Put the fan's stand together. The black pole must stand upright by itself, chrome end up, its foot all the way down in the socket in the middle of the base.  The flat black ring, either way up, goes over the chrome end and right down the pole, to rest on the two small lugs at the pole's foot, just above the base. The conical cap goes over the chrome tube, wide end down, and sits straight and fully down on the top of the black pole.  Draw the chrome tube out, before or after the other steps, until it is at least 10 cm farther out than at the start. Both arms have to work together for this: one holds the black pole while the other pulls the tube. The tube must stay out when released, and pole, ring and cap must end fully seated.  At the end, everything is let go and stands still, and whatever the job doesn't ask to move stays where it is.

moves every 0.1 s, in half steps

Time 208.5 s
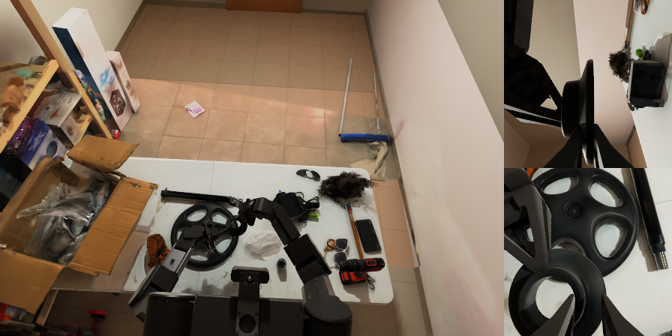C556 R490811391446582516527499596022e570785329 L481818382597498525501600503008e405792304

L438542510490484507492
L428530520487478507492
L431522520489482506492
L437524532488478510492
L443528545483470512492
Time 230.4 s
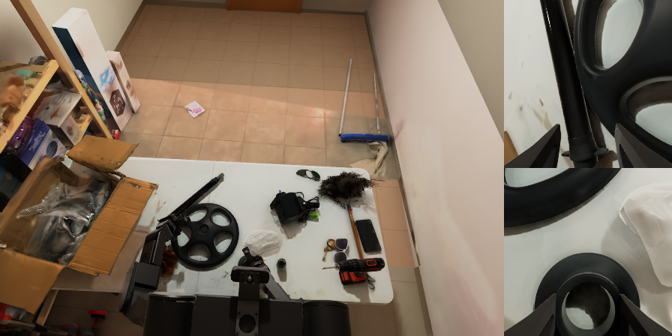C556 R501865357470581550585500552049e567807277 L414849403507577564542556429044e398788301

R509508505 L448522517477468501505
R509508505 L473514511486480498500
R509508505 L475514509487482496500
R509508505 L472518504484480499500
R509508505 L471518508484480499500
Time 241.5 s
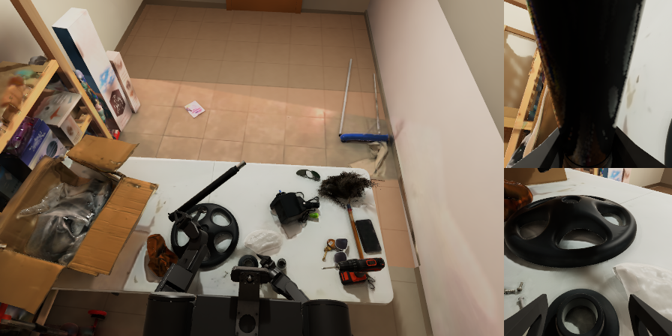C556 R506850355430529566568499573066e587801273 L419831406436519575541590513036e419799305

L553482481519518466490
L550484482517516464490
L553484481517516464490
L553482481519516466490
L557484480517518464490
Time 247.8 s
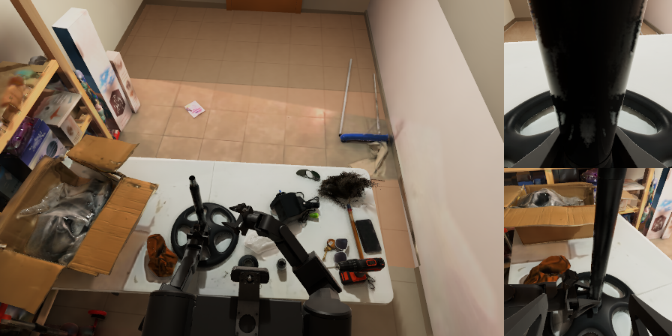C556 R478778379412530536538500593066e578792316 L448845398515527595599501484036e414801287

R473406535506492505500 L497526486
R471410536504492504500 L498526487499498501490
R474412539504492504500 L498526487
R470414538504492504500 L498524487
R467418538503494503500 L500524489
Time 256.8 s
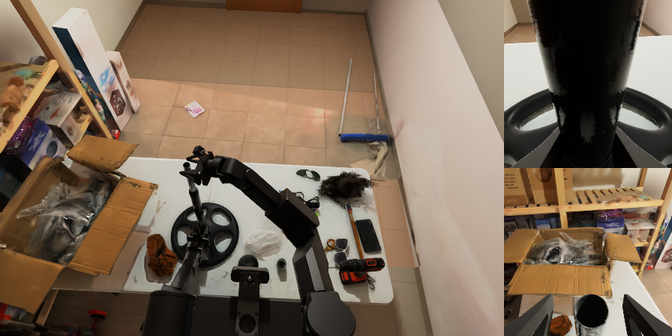C556 R447720396407527527527499596060e555745358 L448847397514525596599501485036e416801286

R577504479501500501510 L499504501
R555498489 L499506501
R548500482502504504510 L499506501
R553514476500506503510e552528480 L499506501
R566526468501506501506e563540471 L499504501
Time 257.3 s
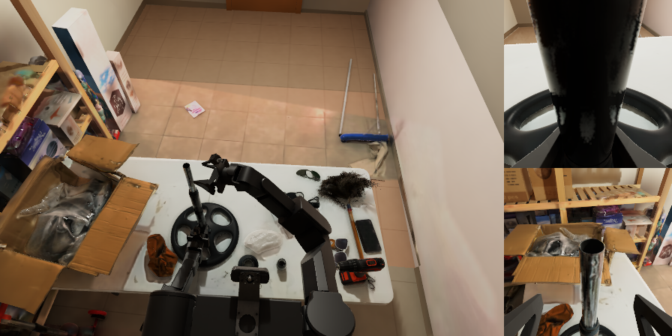C556 R460724391408527529530500595074e566752354 L448847397514525596599501485036e416801286

R553520487501506499500 L499506501
R535526481501506501500 L499504501
R535534475501510501500 L499504501
R543552466500512500500 L499504501
R536538482501510499500 L499504501
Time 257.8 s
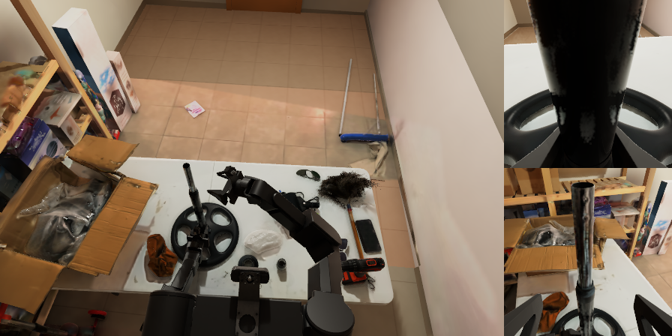C556 R470733388411527536538501593074e575760348 L448847397514525596599501485036e416801286

R532532481501508499500 L499504501
R536536479503512500500 L499504501
R544556468500512500500 L499504501
R533544479499508499500 L499504501
R529534478501508499500 L499504501
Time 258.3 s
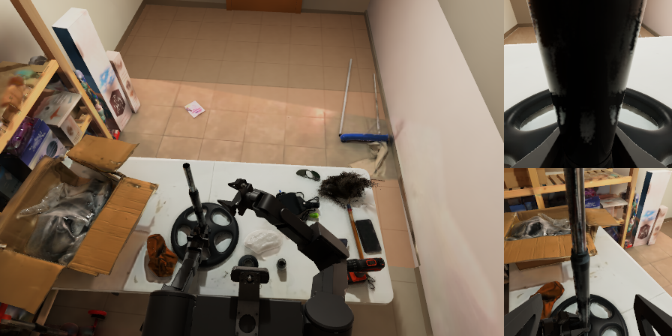C556 R479744384415528545547501588074e583770338 L448847397514525596599501485036e416801286

R535538478501512499500 L499504501
R544560468499512499500 L499504501
R532544478500508497500 L499504501
R529536478500506497500 L499504501
R535536478501510499500 L499504501
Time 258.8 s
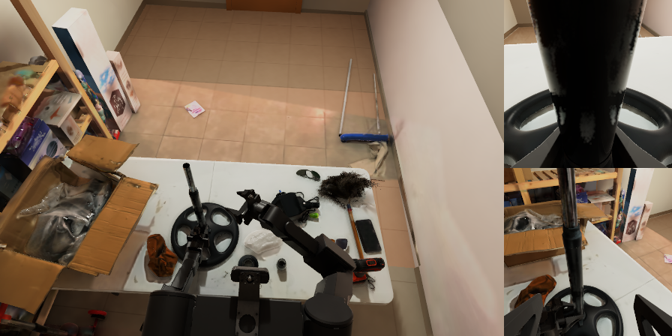C556 R487754380420528553555500583074e589776329 L448847397514525596599501485036e416801286

R547558470499514499500e532542431 L499504501
R533546479497508497500e521532448 L499504501
R529534478497508500500 L499504501500500500525
R541528486504514501500 L499504501500500500525
R553550476501516499500 L499504501499500499522
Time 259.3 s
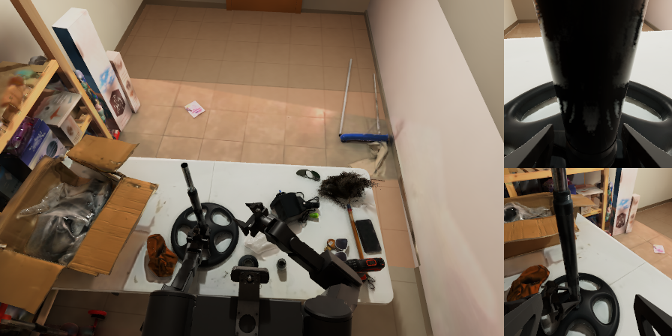C556 R495767374426530560563501578074e594783316 L447850396514527595599501485056e416801286

R536540482497510497500 L506484508504500498505
R532530484501508499500 L503474491506500497508
R538532483503512500500 L501474473506500497508
R552560474497516497500 L497472459504500498505
R536540482497510497500 L492480473
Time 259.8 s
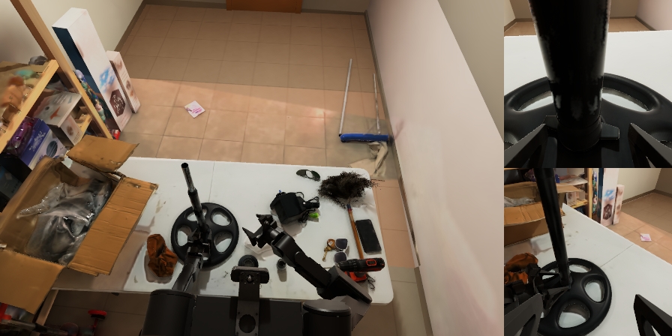C556 R503777370432532566569501572074e600787304 L449849391515527595599500485065e415801281

R532532484499508499500 L494474478504502501506
R539532485503512500500 L492470473504504501506
R553558476500516497500 L496466463504506501500
R536540485497510497500 L493482469
R535534489498510496500 L505482474503506503500
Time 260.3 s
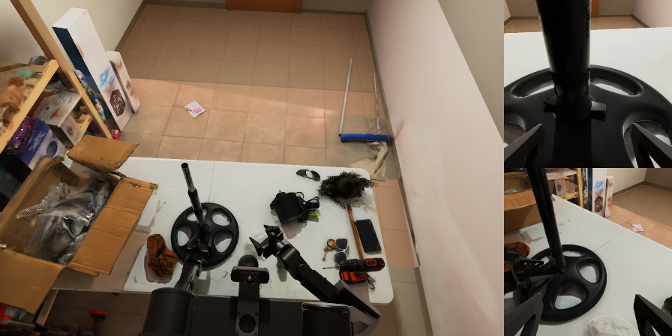C556 R511788365437533571575501566074e605788291 L449847382517528594598499482070e413800273

R544536492504516498500e513504446 L513478474503510503500
R556560481498518496500e518502429 L520476467503512503500
R538546483494512497500 L513486471500508503500
R541540495498512496500 L525492471499512501500
R551546496501516496500 L536488473501516501500
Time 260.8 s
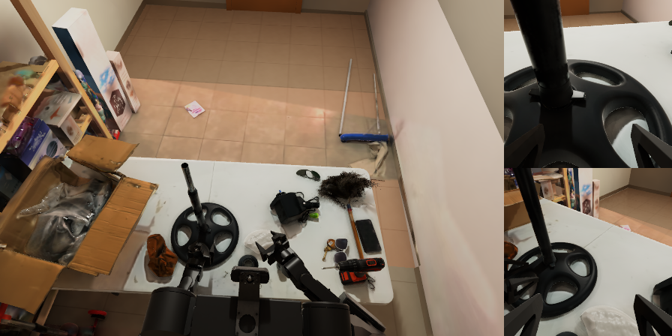C556 R518796361444531577581501558074e607788280 L454846376524529592597500475070e411799269

R560572483496518493500 L543490466500518503500
R542554487496510493500 L525494474500512503500
R541546492497510494500 L526492475501514501500
R551548493501516496500 L532492475502516504500
R560570480496518493500 L541494465500518503500
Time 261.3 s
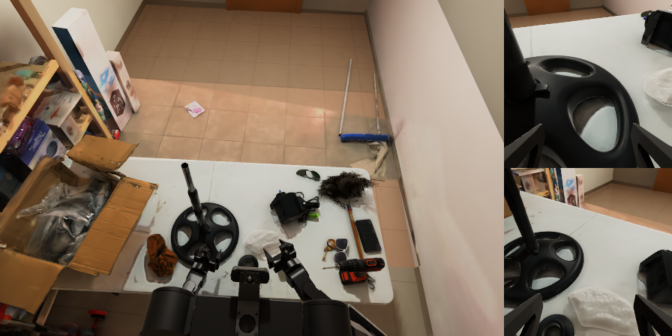C556 R527808357452532582587502550074e610787271 L464847368535532588593501463070e410798267

R543554486496510493500 L530494474499512501500
R541548492498510493500 L526494475500514503500
R548552493501514496500 L533492474501516501500
R553574479497514494500 L541496465500520503500
R539556485494510495500 L528494474500512503500
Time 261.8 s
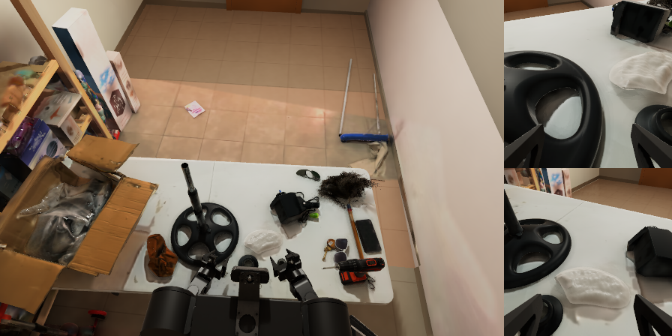C556 R534820352459533585590501543074e610786263 L473849361545535582588500452070e410798266

R538554492496508493500e495500476 L528496477499512501500
R538558492500508497500 L536496473499516501500
R542582482496510496500 L546498466500518503500
R526562484496508496500 L528492479501510501500
R518556490497506497500 L531498479501508499500
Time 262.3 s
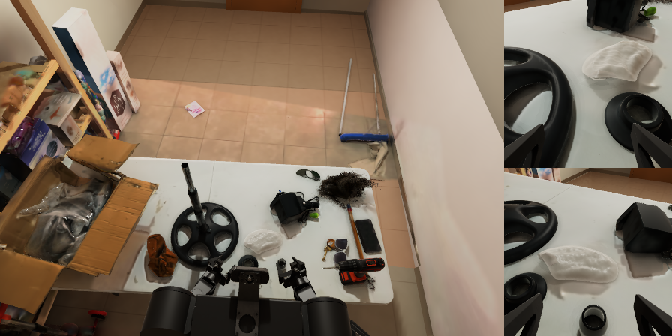C556 R541832349465535587592499538074e610786259 L480851355551538577583501444070e410798266

R515562490 L539502476501510499500
R521580484 L549508469497512500500
R518564484494504497500 L535506478497508500500
R512554487494504497500 L525508485
R507544490 L521514489
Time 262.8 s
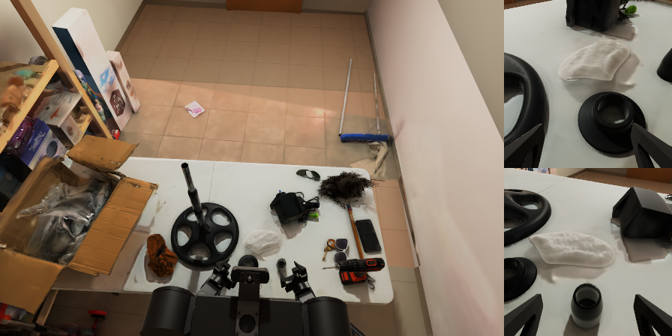C556 R545844347466534588593498537074e607788258 L489852351556538573579500439070e413800265

R507544490 L526518487500502500500
R508540491 L519514488
R505534491 L511512494
R503528494 L508508497
R501524496 L511508497500502500500
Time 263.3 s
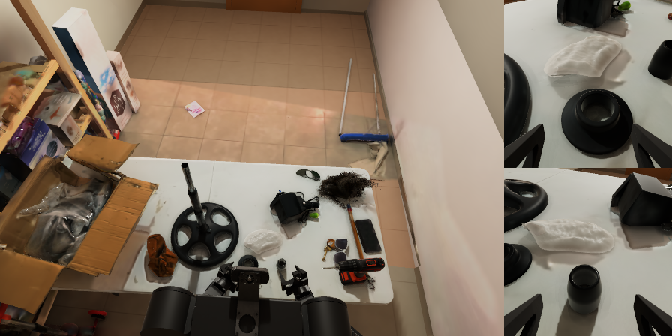C556 R546850345467535588593498536074e605789258 L493855348557538573579500438070e416801265

R501522496 L511506497
R500520497 L508506497
R500520497 L508506497
R500514500 L507504498
R499510501 L503502500
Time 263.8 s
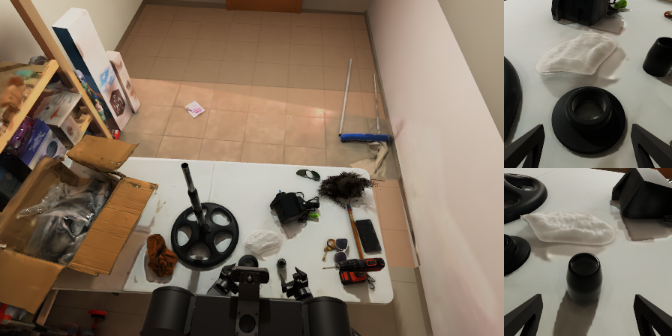C556 R547854344467536587593498536074e605790258 L495856347558538572578499438070e418802265

R499504504
R497502506
R497502506
R497502506
R497504503
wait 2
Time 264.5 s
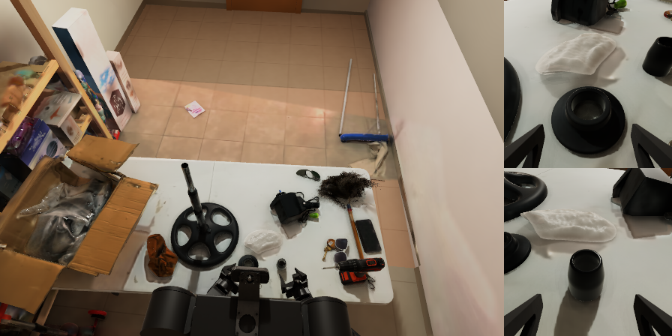C556 R546855343467536587593499536074e604790258 L495856347558538572578500438070e418802265

R502498504
R500496506
R502498504
R502498504
R500498503
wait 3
R491518519 L512520514
R484532534 L521536525
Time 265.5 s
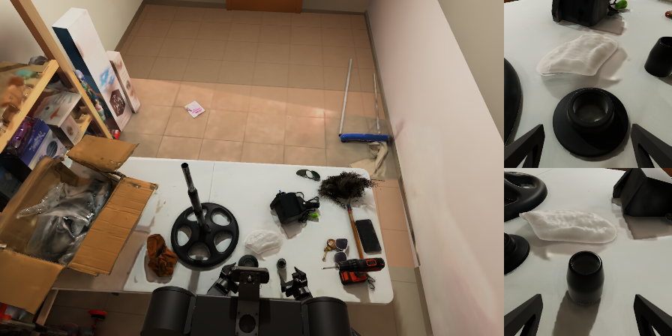C556 R546857346467536587593499536074e603791259 L495858349558537573578501438070e419802266

R485530530 L520534522
R489526523 L520528514
R493530516 L516528509
R491528521 L519530509
R491518519 L517518514
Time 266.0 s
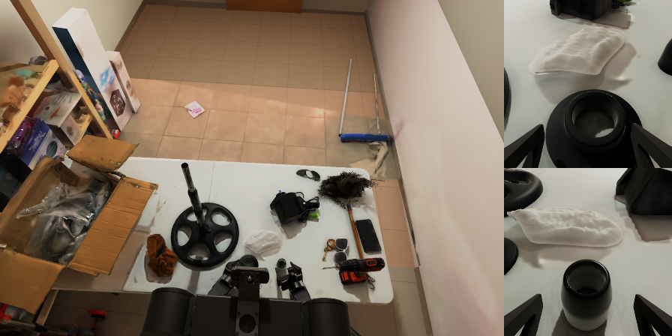C556 R542862353467535588593499536074e598796266 L499864354557538573579501438070e424805273

R495516511 L516512509
R497512509 L514512505
R495508511 L514510505
R493506513 L516508507
R493508513 L514506508
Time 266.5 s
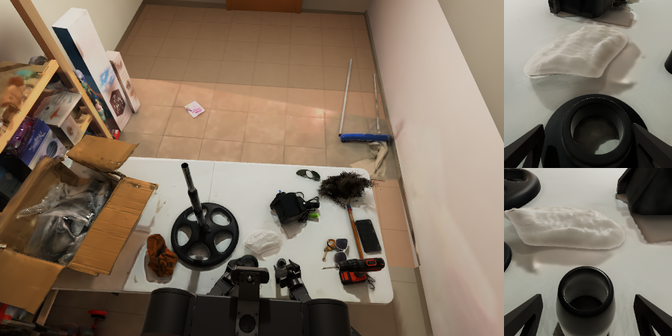C556 R541864356467536588593498535074e596797269 L501866357557538573579501438070e427806276

R495508511 L516506507
R495506506 L511504503
R497504500 L510502498
R499504499 L507502496
L507502496
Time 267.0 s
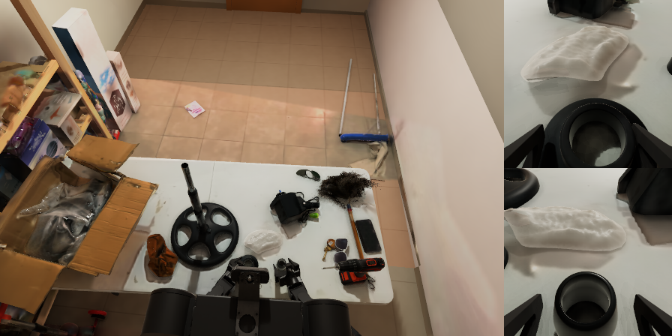C556 R541865357467536588594498535074e595798270 L502866358557538573579501438070e428806277

L507502496
L506500497
hold
hold
hold
hold
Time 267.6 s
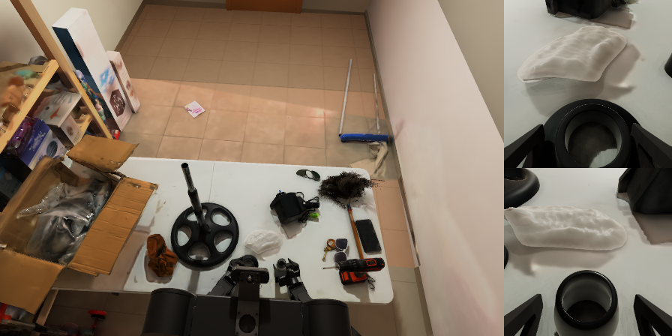C556 R541865357467536587593499535074e594798270 L503866358557538573579500438070e428806277

R500500500500498500460 L500500500499502501460
R500500500500498500460 L499500499499502501460
R503500500500500500460 L499498501501500501460
R504500498500500500460 L497500500501500501460
R504500498500500500460 L497500500500500500460
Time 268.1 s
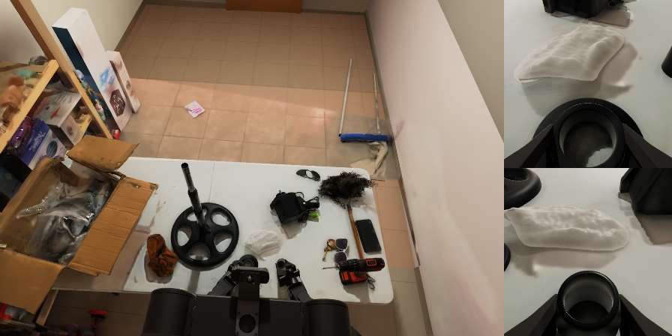C556 R540865357467536587593499536046e595797270 L503866357558539572578500437052e428806277

R504500498500500500460 L499500501500500500460
R501454499 L496452502
R501406499 L493404502
R492364500506496503490 L479364505505500494490
R484362496504492504490 L466362509507500493490
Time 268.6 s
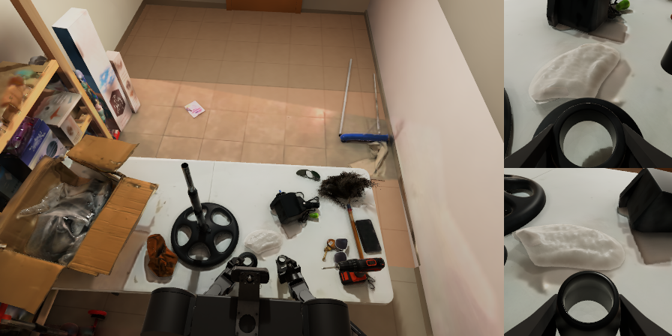C556 R539851358466539585593499538046e601794268 L501852357557542570577500437052e422804272

R476362505506490505490 L451362520508500494490
R473360511509486505490 L445366520507500496490
R468362514507482504490 L442370517508500497490
R467362521509480503490e526480516 L444372513507502496490
R461352535511478505490e519484532 L444374513507502496490
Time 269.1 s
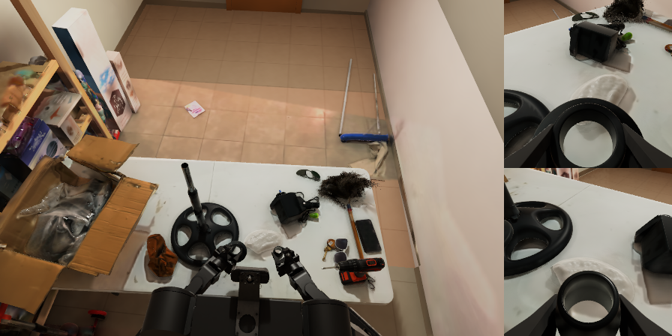C556 R532824359454540579586500550046e609788270 L488824361559540570577499436052e408797270

R464354535510480504490 L442372514508502497490
R466358531509480503490 L442374512506502497490
R465358528510480504490 L442374512507502498490
R463360525510478504490 L444372513510502498490
R463362525509478503490 L445372514510502498490
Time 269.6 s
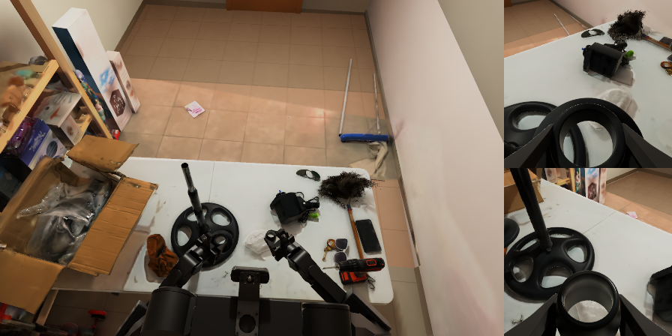C556 R522796366440540569576502565046e611784284 L474799363560540569576497435052e394788271

R467362526510478501490 L445368517510502498490
R465362525511478503490 L445368517511502500490
R464366524510480504490e481486581 L445372514510502501490
R458366521509478505490e473486587 L444374513508502500490
R454364520510478507490 L442374514510502501490
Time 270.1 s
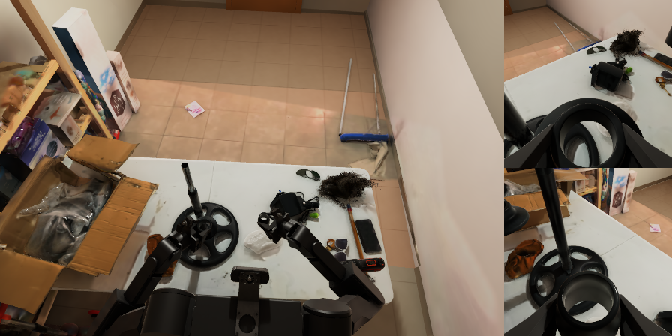C556 R513768371427540556562502579046e609779305 L460771366562539568575497434052e381776277

R461364524510480504490 L442378514509502503490
R462368522507480504490 L444378513509502503490
R461372524507480504490 L444378513510502504490
R464380527506480503490 L444380513509500503490
R467382532504482501490 L442382514507500501490
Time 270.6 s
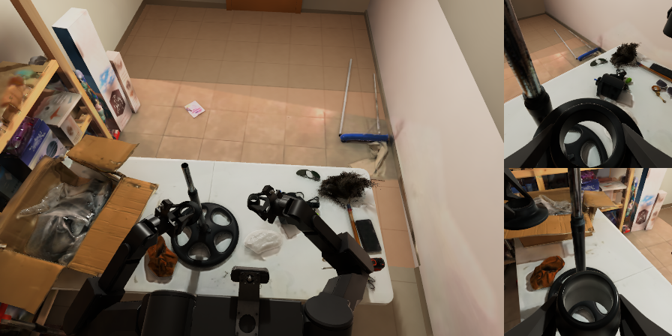C556 R503738375417538541544500590046e601766329 L447744368565537567572498431052e370759282

R468382533504482501490 L440386517507498501490
R467380532504482504490e450432579 L430388525506496503490
R467382532502482504490e451426572 L431386523
R464382532500482503490 L430384525506496500490
R481426526501492501490 L453402535
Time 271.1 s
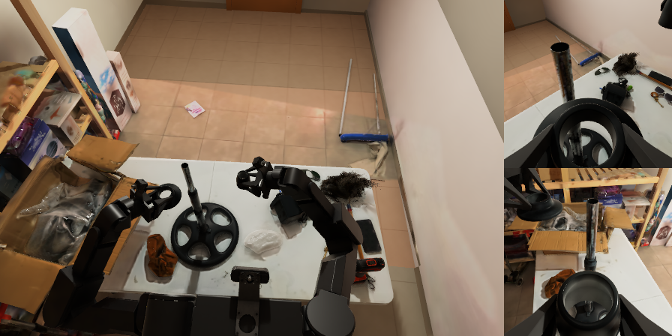C556 R494711380411537526528498596046e591749346 L434717372565536567572500430052e364743287

R496470516 L474422547
R504506504 L491442544
R504510504e517494494 L511466549
R503510503e517492494 L531484557
R507514504 L548500557
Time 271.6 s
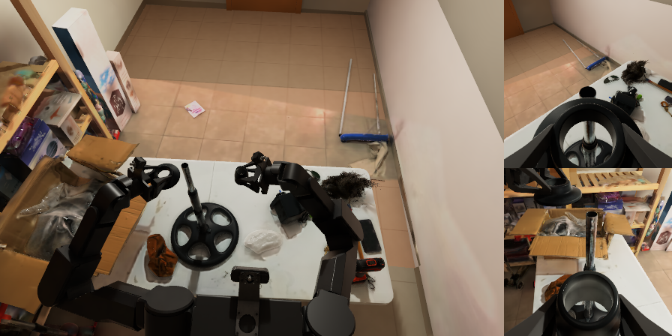C556 R493709381410535525527499596046e591745348 L435707382563536569573502432052e363732298

R504502501 L539500540498504496490
L528496532
L519496535
L526496530
L522502526
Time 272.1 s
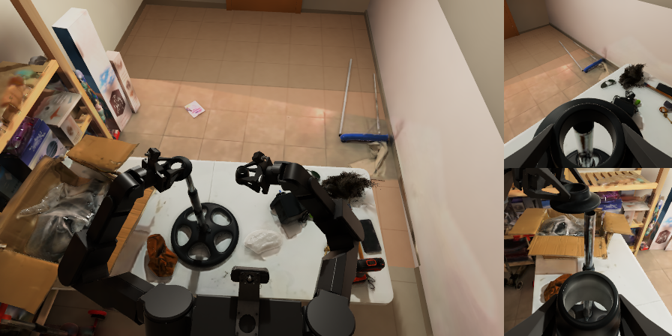C556 R494709381410536526527499596046e591745348 L444708390564536567572501431052e369737312

Re510488498 L513498521
Re510488498 L512496519
L510496515
R499490499 L509498517
R497492497 L508498515
